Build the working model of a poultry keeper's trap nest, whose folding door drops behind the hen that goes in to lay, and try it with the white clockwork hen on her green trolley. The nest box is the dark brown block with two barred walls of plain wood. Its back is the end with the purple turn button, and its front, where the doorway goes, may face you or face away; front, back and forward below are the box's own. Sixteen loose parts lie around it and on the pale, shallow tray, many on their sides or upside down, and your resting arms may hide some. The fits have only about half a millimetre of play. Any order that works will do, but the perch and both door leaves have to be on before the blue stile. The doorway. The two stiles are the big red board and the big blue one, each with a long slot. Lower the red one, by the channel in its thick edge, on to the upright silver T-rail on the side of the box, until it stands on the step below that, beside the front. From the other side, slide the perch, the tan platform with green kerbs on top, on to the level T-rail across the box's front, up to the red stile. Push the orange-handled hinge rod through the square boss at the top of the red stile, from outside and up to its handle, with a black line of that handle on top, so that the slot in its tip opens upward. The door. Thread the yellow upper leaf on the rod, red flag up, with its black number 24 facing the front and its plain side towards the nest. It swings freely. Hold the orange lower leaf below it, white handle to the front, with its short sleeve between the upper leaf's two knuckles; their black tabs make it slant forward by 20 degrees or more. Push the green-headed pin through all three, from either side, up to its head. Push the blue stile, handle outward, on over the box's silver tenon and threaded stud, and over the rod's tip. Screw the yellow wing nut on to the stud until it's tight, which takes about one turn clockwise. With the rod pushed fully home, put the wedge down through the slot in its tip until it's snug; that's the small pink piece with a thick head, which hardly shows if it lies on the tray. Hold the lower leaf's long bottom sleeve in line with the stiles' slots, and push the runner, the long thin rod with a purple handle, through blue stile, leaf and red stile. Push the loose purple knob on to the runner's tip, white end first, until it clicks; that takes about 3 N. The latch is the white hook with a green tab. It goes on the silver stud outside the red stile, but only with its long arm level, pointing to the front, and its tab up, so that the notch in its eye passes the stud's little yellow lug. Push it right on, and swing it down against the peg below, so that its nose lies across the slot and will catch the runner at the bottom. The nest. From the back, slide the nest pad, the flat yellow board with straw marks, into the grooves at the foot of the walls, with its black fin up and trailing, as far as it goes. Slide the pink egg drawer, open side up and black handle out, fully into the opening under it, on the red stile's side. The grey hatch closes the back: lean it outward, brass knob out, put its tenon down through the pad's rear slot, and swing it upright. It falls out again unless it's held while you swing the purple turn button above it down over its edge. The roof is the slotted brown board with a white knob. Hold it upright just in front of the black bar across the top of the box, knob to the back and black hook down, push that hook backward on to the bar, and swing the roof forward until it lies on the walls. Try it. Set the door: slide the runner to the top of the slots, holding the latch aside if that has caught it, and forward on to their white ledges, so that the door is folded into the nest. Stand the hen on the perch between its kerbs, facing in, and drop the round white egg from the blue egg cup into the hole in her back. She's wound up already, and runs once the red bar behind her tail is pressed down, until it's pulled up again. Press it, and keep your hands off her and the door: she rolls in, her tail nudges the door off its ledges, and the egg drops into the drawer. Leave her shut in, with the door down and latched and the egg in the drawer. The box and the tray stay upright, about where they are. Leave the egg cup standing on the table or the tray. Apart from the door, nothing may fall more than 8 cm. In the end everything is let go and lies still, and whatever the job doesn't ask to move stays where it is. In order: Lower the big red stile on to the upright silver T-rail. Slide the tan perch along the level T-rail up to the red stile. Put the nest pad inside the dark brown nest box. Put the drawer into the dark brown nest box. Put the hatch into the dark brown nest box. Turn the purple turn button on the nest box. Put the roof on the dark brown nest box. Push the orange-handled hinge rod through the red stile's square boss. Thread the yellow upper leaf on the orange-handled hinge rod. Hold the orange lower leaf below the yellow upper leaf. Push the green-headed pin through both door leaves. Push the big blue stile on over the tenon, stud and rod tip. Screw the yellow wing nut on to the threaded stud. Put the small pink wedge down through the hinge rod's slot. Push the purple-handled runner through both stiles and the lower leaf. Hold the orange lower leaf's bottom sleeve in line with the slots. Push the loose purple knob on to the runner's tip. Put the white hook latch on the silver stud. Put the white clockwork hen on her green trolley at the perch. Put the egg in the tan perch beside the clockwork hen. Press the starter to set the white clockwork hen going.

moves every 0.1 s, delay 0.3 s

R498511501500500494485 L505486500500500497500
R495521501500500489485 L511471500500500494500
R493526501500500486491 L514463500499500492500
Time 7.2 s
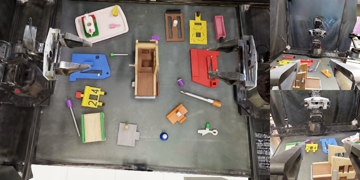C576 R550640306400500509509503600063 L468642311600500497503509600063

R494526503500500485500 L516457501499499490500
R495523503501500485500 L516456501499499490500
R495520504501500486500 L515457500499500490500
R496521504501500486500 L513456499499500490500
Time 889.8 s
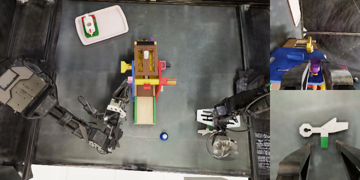C576 R571716267497598483401499514036 L491683305524503597502600497019

L497505499502501502500
L497505499502500502500
L496505499
L497505499
L497505499
L496506499502500502500
L496506499502500502500
L497505499502501502500
L496505499502501502500
L497505499502500502500
L497505500502500502500
L497505499502500502500
L496505499502500502500
L496505499502501502500
L496505499502501502500
L497505499502500502500
L497505500502500502500
L497505500502500502500
L496505499502500502500
L496505498502501502500
L496506497502500502500
L496505496502500502500
L496505495
L496505494502500502500
L496506493502501502500
L496506493502501503500
L496506491502501503500
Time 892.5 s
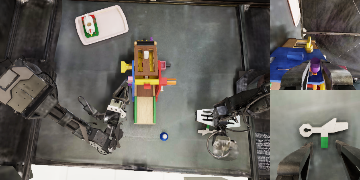C576 R571716267497598483401499514036 L491683304523502597503600497019

L496506490502502502500
L496506489502502502500
L496507490502502502500
L496507490501502502500
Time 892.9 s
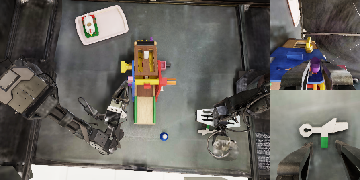C576 R571716267497598483401499514036 L491683304522502597502600497019

L496506490501503502500
L500500500500500500500
hold
hold
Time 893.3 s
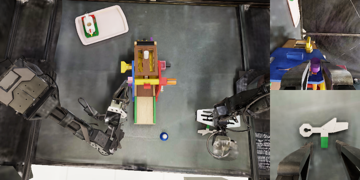C576 R571716267497598483401499514036 L491683304522502598502600498019

hold
L499501498
L498502498
L498503498501502500500
L497503497501503500500
L496504497501504500500
L496504496
L496504494
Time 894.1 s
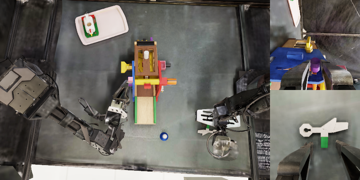C576 R571716267497598483401499514036 L491683304522502597503600498019

L496504492
L496504491
L496504490
L496505489
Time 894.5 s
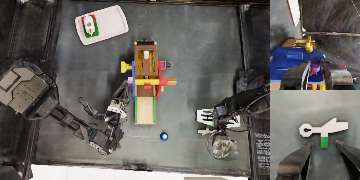C576 R571716267497598483401499514036 L491683304524501597504600498019

L496505489
L496505490
L497505494
L497505498
L497505498
L497505499
